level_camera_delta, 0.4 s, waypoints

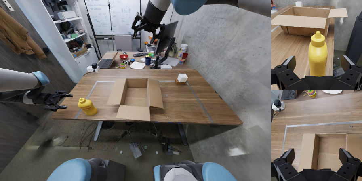R 37 128 499, -30 85 43, 95 32 4, 85. L -457 441 331, 90 42 14, 15 1 -99, 85. Camera 615, -1 72 69, 100 2 0

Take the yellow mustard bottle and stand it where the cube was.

done
